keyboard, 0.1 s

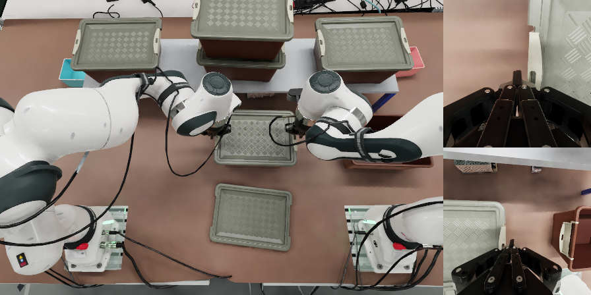R 264 897 353, 10 100 2, 100 -10 -2, 0. L -58 897 353, -9 100 0, 100 9 -3, 0. Camera 1036, -2 95 32, 100 3 0

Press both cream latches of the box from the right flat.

L> x1
